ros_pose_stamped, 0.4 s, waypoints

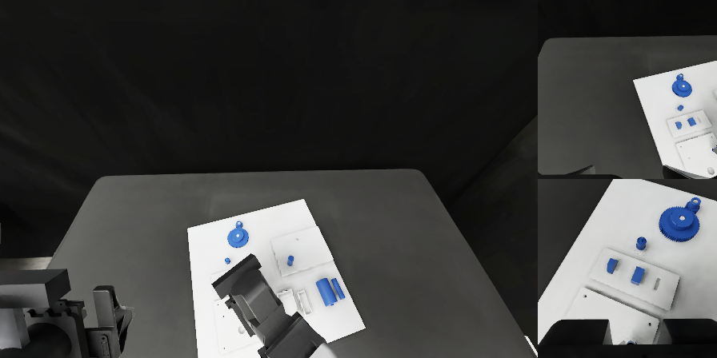R 373 23 37, 51 38 -77, 59 -81 -1, 9. L 341 243 228, 76 -2 -65, -3 -100 0, 74. Camera 269 -7 642, 63 -4 -77, -6 -100 1
right_pose: {position: {x: 0.3732, y: 0.0229, z: 0.0373}, orientation: {x: -0.896, y: -0.291, z: -0.318, w: 0.107}}
right_gripper: {position: 0.0092}
left_pose: {position: {x: 0.3406, y: 0.2433, z: 0.2275}, orientation: {x: 0.909, y: -0.015, z: 0.417, w: 0.005}}
left_gripper: {position: 0.0738}

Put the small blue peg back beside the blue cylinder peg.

right_pose: {position: {x: 0.3774, y: 0.0256, z: 0.0648}, orientation: {x: -0.885, y: -0.288, z: -0.347, w: 0.116}}
right_gripper: {position: 0.0000}
left_pose: {position: {x: 0.3409, y: 0.2433, z: 0.2276}, orientation: {x: 0.909, y: -0.015, z: 0.417, w: 0.005}}
